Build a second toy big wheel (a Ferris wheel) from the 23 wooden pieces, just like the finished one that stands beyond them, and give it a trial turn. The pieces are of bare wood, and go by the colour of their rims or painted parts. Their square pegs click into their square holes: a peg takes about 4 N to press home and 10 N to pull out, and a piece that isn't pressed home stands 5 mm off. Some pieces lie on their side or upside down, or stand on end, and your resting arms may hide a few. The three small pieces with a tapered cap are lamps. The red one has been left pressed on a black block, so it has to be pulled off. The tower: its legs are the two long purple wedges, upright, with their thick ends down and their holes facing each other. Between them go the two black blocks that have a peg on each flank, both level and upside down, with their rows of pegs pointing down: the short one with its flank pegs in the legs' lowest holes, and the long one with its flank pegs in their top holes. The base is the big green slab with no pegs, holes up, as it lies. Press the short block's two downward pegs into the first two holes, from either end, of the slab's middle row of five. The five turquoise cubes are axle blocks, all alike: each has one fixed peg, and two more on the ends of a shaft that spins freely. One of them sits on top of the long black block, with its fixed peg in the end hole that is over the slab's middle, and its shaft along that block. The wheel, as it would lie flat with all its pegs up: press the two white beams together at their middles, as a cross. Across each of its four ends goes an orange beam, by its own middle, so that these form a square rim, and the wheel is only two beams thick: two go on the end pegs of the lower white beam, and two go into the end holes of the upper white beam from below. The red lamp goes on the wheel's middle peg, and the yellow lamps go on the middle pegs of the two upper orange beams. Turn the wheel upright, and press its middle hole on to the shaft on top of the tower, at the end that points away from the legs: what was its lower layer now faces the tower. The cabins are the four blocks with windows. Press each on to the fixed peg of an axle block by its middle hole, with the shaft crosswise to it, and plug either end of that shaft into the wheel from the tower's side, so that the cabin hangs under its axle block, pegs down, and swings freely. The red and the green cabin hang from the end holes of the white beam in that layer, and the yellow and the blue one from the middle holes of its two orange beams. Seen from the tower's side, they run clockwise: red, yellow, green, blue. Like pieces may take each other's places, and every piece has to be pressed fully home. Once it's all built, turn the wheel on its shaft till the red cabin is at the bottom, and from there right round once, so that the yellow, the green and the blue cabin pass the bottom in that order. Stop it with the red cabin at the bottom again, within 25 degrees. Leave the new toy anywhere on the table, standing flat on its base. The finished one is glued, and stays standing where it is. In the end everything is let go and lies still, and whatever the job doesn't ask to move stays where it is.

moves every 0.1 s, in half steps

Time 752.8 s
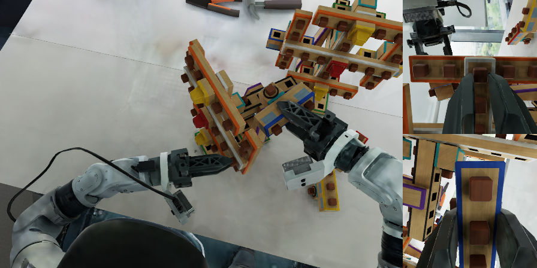C568 R532610301435529570466406507031e565615230 L512625282599498511502600501013e426638258

R510518488515476466490
R510518488515476466490
R510520488515476468490
R510522488513476468490
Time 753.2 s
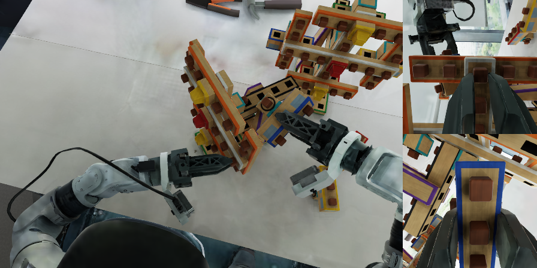C568 R532613299431537562447415491031e565613234 L512625282599498511502600501013e426638258

R510520488515476468490
R510520488515478468490
R510520488515478468490
R510518488515478466490
